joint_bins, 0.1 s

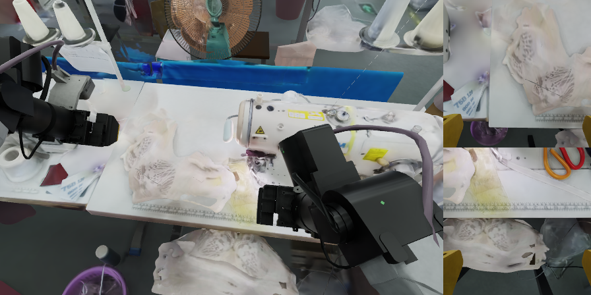R joints 25 81 82 -69 10 23, 293 -121 230, 40 0 -91, 1 -100 1, 93. L joints 15 96 100 -63 9 13, 404 318 260, 53 0 -85, 0 -100 0, 93. Camera 94 -8 670, 59 7 -80, 13 -99 0

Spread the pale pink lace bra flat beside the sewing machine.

done
